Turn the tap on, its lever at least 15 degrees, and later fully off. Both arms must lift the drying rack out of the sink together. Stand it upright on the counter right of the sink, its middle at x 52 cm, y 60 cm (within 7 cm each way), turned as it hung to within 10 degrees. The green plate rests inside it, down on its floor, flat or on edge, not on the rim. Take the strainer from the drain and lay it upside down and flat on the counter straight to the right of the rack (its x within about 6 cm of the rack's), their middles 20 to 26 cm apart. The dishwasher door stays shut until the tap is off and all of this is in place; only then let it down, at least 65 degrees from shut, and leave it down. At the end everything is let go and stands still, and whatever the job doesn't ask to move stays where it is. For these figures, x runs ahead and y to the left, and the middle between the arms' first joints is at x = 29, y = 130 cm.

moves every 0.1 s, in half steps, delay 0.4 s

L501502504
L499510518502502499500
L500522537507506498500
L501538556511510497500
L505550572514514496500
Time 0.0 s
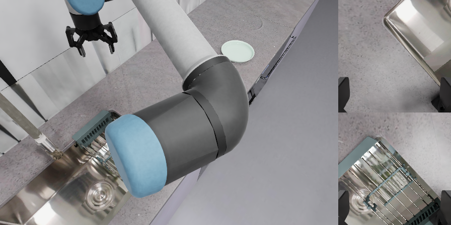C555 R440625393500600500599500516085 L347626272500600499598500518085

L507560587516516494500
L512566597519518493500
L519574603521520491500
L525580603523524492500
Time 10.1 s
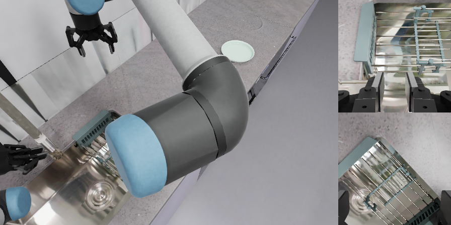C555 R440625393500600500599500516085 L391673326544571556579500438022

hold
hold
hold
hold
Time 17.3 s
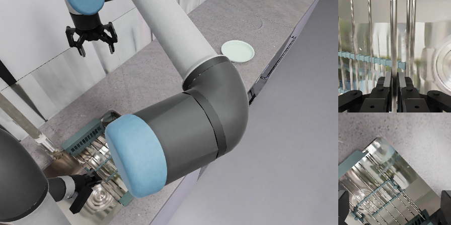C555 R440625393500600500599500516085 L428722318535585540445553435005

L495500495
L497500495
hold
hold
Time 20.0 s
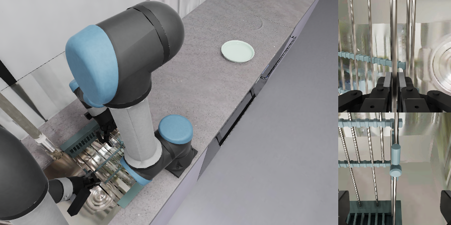C555 R447713358540585465565500576077 L427722316535585539444553436005

R513526491
R511524491
R511524491
R511524491
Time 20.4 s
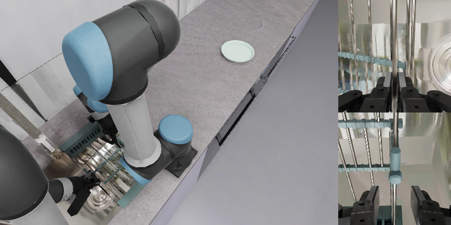C555 R449717356539585465566500575030 L427722316535585539444553436005

R511522491
R510520493
R507512496500502500494
R504504499500500500494
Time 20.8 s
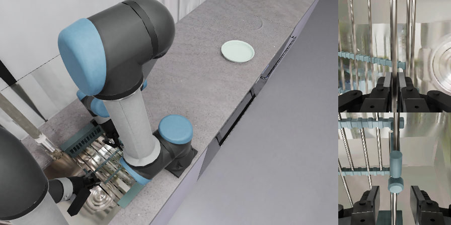C555 R451722355540585465566500575030 L427722316535585539444553436005

R500500500500500500484
R500500500500500500490
R500500500500502500476
R499500502500500500486
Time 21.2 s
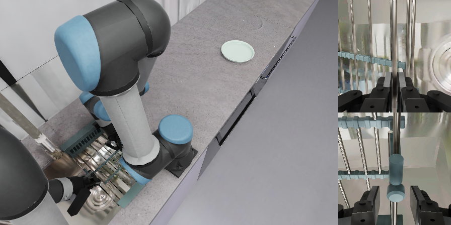C555 R453725354540585465566500575027 L427722316535585539444553436005

R499500502500500500486
R498498499500500500491
R500488500500500500491 L500488500
R500476500500500500491 L500478500
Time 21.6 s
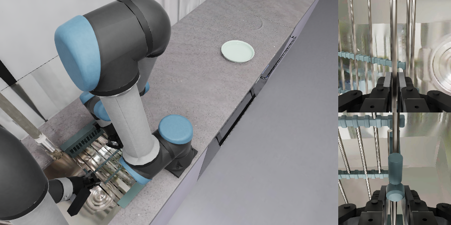C555 R453725353540585465566500575012 L427722316535585539445553436005

R499468502 L500468500
R498468501 L500468500
R498468501 L500466500
R498466501 L500466500
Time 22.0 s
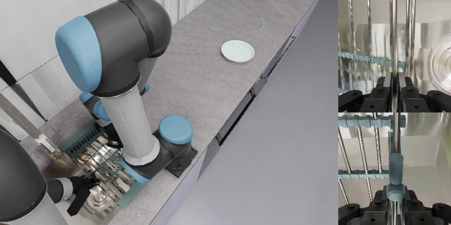C555 R453724353540585464566501575009 L427721316535585539444553436005

R499466502 L499466502
R499466502 L499466502
R498468501 L499466502
R498466501 L502466501
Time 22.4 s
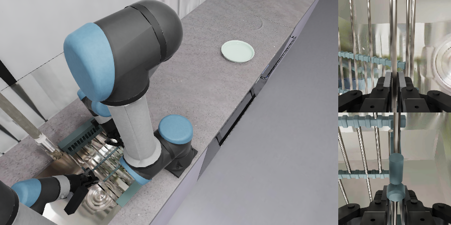C555 R453718353540585464566501575009 L427715316535585539444552435005

R498466501 L501466502
R499466502 L501466502
R499468504 L501466502
R499468502 L501466502
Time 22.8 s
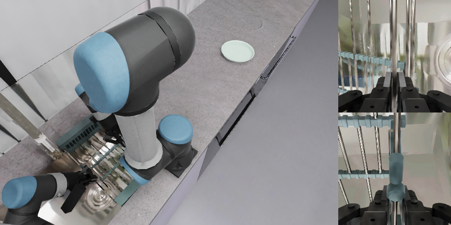C555 R453712353540585464566501575009 L427709316535585539444552435005

R498466501 L501466502
R498466501 L501466502
R498466501 L501464502
R499466502 L501464502
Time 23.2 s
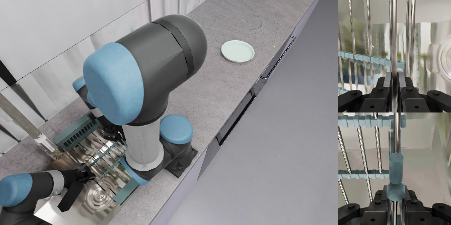C555 R453706353540585464566501575009 L427704316535585539444552435005

R499478504 L501476502
R497490503 L501488502
hold
hold
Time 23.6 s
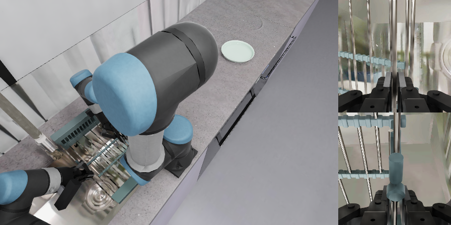C555 R453700353540585464566501575009 L427698316535585539444552435005

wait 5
R492500508 L492500508502500499495
R482500514 L483500516505500497495
R476500520502498501491 L478500521505500497495
R476500520 L478500519505500497495
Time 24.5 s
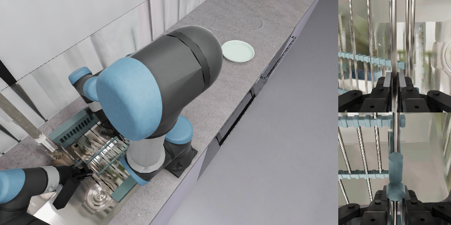C555 R453698353540585464566501575009 L427696316535585539444553435005

R476500520 L480498519505498497495
R474500520 L478498519505498497495
R477500523 L481500522505498497495
R478500525502498501491 L483500524
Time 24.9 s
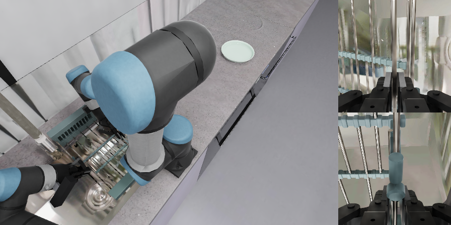C555 R450698356540585465566500575009 L424696318536584541445555437005

R486500527 L490500528505500495495
R491500531 L494500529504500495495
R498502531498498501491 L502500532505498495495
R500502531 L506500531
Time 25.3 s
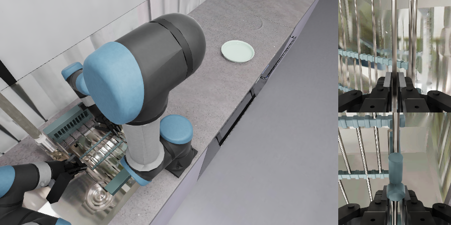C555 R445698360540585466565500576009 L420695322537582544447558438005

R502502532498496499491 L506500531505498497495
R502500532 L505500533504500495495
R502502532 L505500533504498495495
R503502532 L508500531504498495495
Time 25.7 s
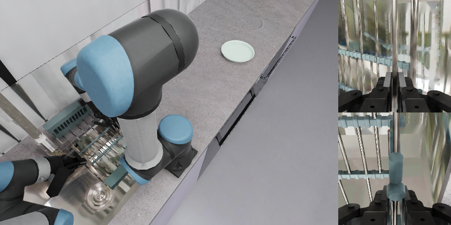C555 R444698366540585467564500577009 L419695328538580547449560439005

R504502530 L508500531
R504500530500498500491 L506500531
R502500532 L506500531
R502502532 L506500531500498500495
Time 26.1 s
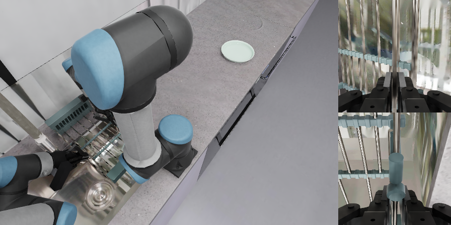C555 R444698372541585467563500577009 L420696333540578549451563439005

R503502532498498499491 L508500531
R506502531 L508500531
R508502529 L510502530
R511502528 L513502528
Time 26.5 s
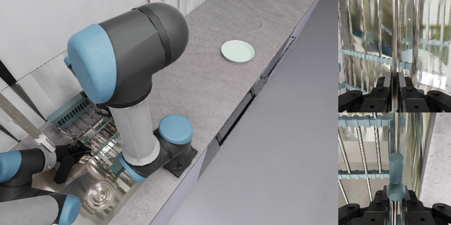C555 R445698378541585468562499578009 L421695339540577550452564440005

R513502527 L517502528
R516500525 L519502528
R518502526 L520502526
R518502524 L520502526
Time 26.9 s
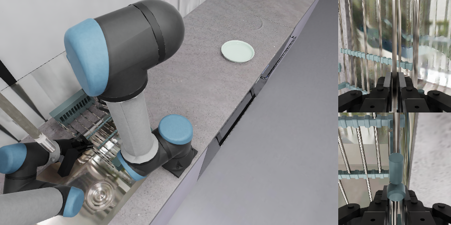C555 R446698383542585468562500579009 L422695344540577550453564439005

R518502524 L520500526
R518500524 L520502526
R518500524 L520502526
R518502524 L520502524
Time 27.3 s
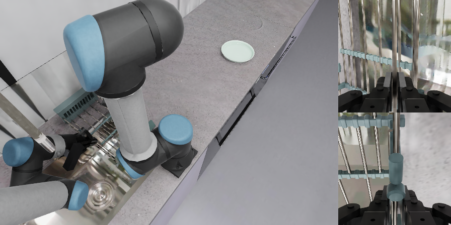C555 R449698388542585468562500579009 L425695349540577550453564439005

R518502524 L520502524
R518502524 L520502526
R518502526 L520502526
R518502526 L520502526
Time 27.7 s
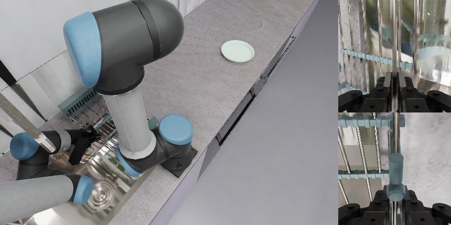C555 R452698393542585468562500579009 L428695354540577550453564439005

R518502524 L520502524
R518502524 L520504526
R518506524 L520506524
R518508524 L520510524
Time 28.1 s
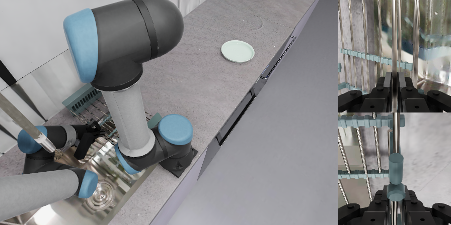C555 R455698398542585467562500579009 L431695359540577550453564439005

R511506513 L513508514
R511508513 L511510513
R511510513 L513510514
R513510514 L513510514
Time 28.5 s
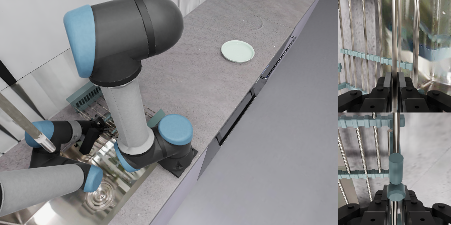C555 R458699402542585467562500579009 L435696363540577550453564439005

R507506506 L509506507
R502504501 L504504501
L502504501500500500520
L502502501500500500520
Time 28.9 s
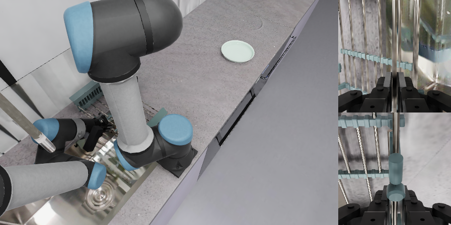C555 R460700405542585467562500579009 L437697366540577550453564439005

L499496496500500500520
L496492493500500500511
L494488492
L494490492
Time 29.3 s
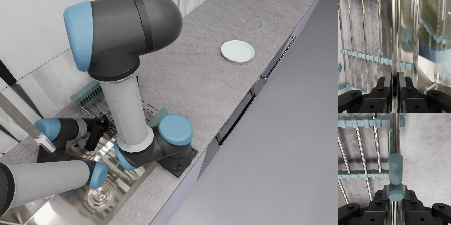C555 R461700406542585467562500579009 L437698367540577550453564439009

L492490492
L492492492
L492492492
L494494492498500499517
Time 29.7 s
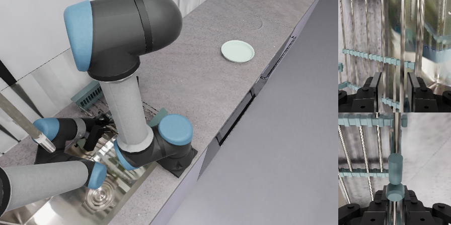C555 R461700406542585467562500579009 L437696366540577551453564440025

L492494492498498499517
L493494494500498500517
L493494494500500500506
L495496495
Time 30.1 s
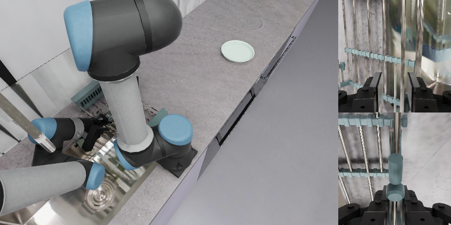C555 R461701405542585467562500579009 L436694365540577550453564439025

L493496494
L495496496
L495498496
L495498495
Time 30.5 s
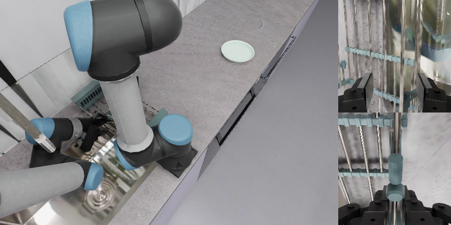C555 R461701405542585467562500579009 L435693364540577550453564439042

L495498495
L495496495
L495498495
L493498494
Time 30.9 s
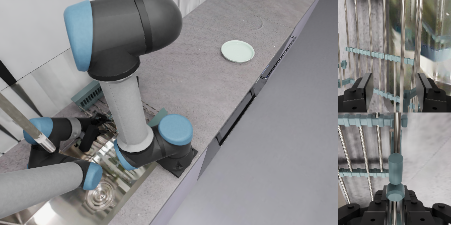C555 R461701405542585467562500579009 L435692363540577550453564439042

L493498494
L493496494
L495496495
L495498496
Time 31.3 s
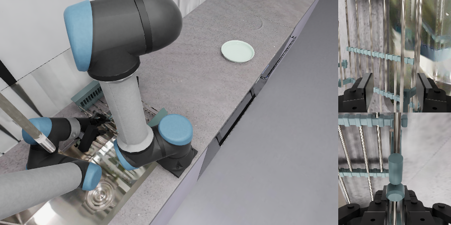C555 R461701405542585467562500579009 L435691363540577550453564439042

L497502497
L497502497
L497502497
L497502497
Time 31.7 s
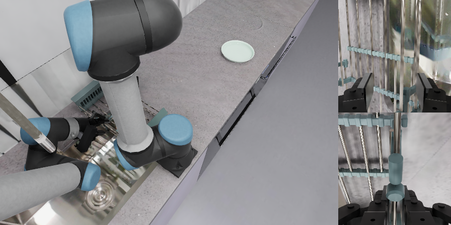C555 R461701405542585467562500579009 L434690362540577550453564439042

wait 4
R509500519
R532500571501498502491
R573498641
R625498699503498505491
R682500725
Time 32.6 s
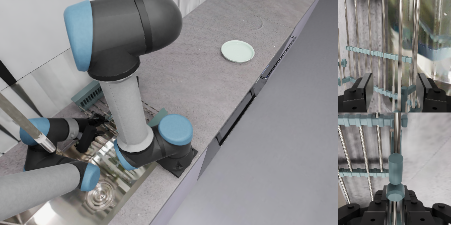C555 R461701405542585467562500579009 L434691362540577550453564439042

R731502720
R659500636
R671500610501500496491
R687500596
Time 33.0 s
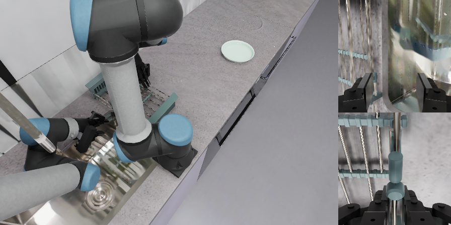C555 R477701432540586468561501579009 L434691362540577550453564439042

R730502599499502496491
R653500555
R570498524
R517498507
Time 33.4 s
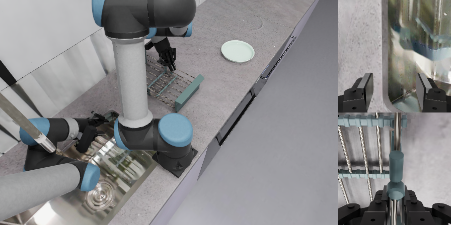C555 R511701459540586468561501579009 L434691362540577550453564439042

hold
R501498504
hold
hold
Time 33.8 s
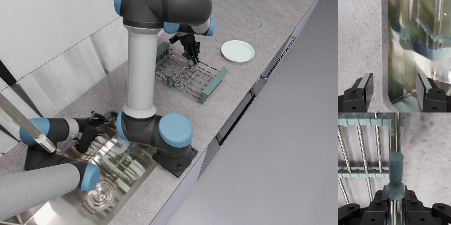C555 R536702468541585467562501579009 L434691362540577550453564439042

R501498502501500498521
R499498502501500498521
R495488505501500498521
R489480509500500500512
R487474511
R487472511
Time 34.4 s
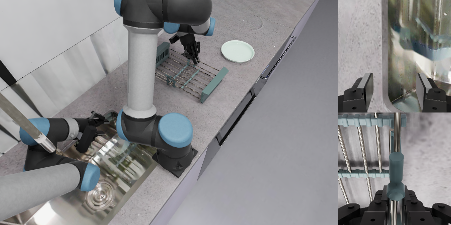C555 R536702469541585467562500579013 L434691362540577550453564439042

R485470510
R484470512
R486470515
R489470516
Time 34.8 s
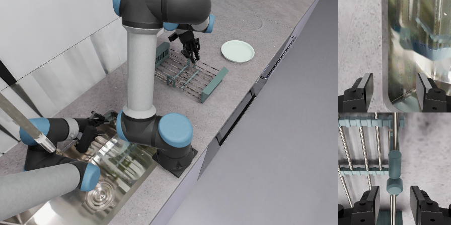C555 R535699470542585467562501579030 L434691362540577550453564439042

R495472519
R498474522
R499476525
R500478523
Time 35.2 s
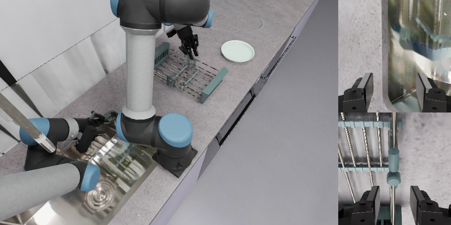C555 R533694472542585467562501579030 L434691362540577550453564439042

R498480522
R498480522
R498488516
R498496506
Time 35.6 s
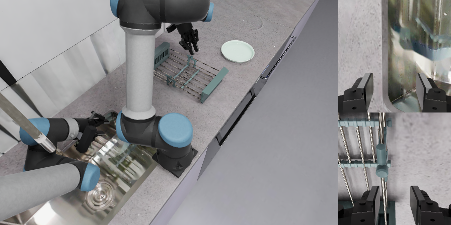C555 R533690476542585467562500579030 L434691362540577550453564439042

hold
hold
hold
hold
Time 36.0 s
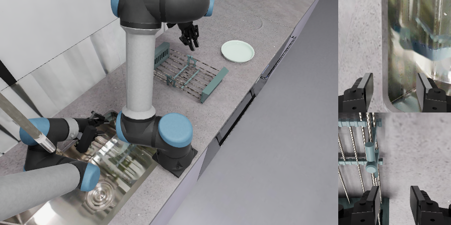C555 R533687479542585467562500579030 L434691362540577550453564439042

R502502507502502499500
R518510524512514495500
R538520548526528489500
R562528569538544484500
R581532583545554481500
R596536589551562481500
R604538589555564480500
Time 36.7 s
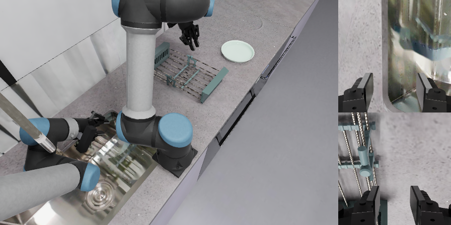C555 R535688482542585469566495575030 L434691362540577550453564439042

R605538583555564480500
R602534574550562483500
R591530561543554487500
R573522545534542491500
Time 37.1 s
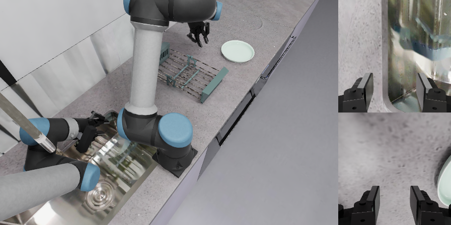C555 R549694497543588480584469544030 L434691362540577550453564439042

R549514526522526494500
R524506511511512497500
R510502503
hold
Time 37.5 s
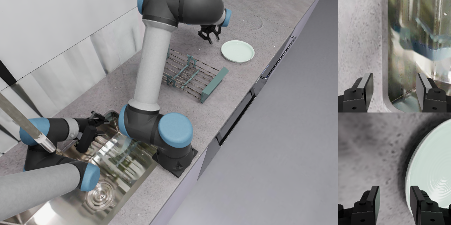C555 R566700510547588491588453499030 L434691362540577550453564439042

R502502499
hold
hold
hold
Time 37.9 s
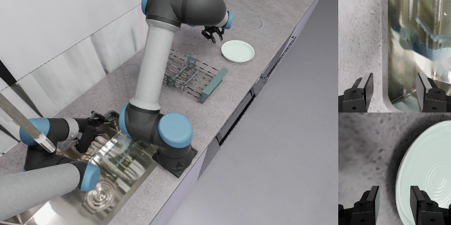C555 R570701513548588493587452488030 L434691362540577550453564439042

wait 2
R501500488
R502498478
R503500474500500500487
R506502479500500500487
R510510488500500500488
R512514493
R515518498
R515522498
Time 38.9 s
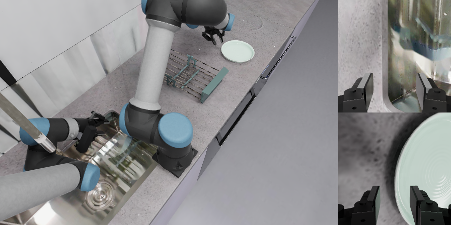C555 R571702509548588493587452488023 L434691362540577550453564439042

R515524498
R513524497
R513524497
R513526497
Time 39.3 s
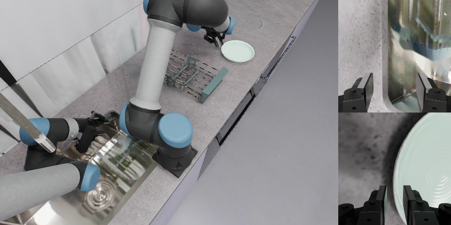C555 R573705508548588493587452488017 L434691362540577550453564439042

R513524497
R511520497
R507512498
R502508499
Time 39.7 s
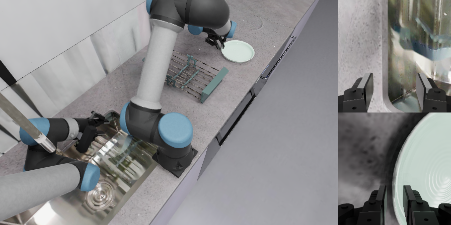C555 R576709508548588493587452487017 L434691362540577550453564439042

R500504500500498500494
R500502500500498500494
R500500500500500500483
R501500498500500500489
